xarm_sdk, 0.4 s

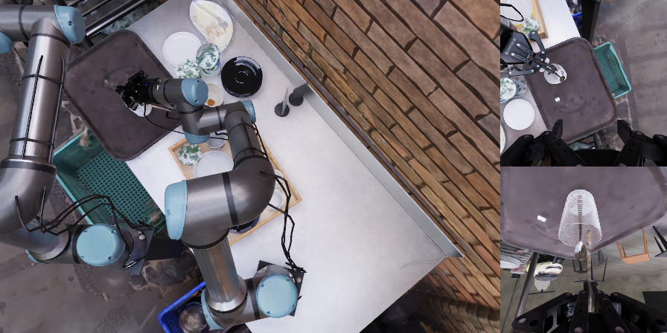R 471 377 190, -2 89 -45, -100 -2 0, 7. L 509 522 316, 0 0 -100, -51 86 0, 87. Camera 94 -153 1291, 22 6 -97, 26 -96 0
right.set_servo_cartesian([470.7, 376.6, 189.9, 179.5, 63.4, -89.5])
right.set_gripper_position(71)
left.set_servo_cartesian([508.8, 521.7, 316.2, -179.8, 0.0, -149.0])
left.set_gripper_position(846)

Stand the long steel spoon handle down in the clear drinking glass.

right.set_servo_cartesian([470.9, 373.4, 154.9, 179.6, 63.4, -89.5])
right.set_gripper_position(3)
left.set_servo_cartesian([508.8, 521.7, 316.1, -179.8, 0.0, -149.0])
left.set_gripper_position(850)
